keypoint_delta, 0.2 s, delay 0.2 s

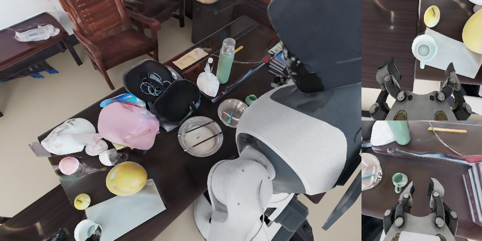R 536 849 743, -67 50 56, 64 0 77, 35. L -350 825 -34, -41 82 40, 70 0 71, 115. Camera 982, 0 87 50, 100 0 0

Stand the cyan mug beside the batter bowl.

R500500500503500503497500496 L491542520496500497503500505
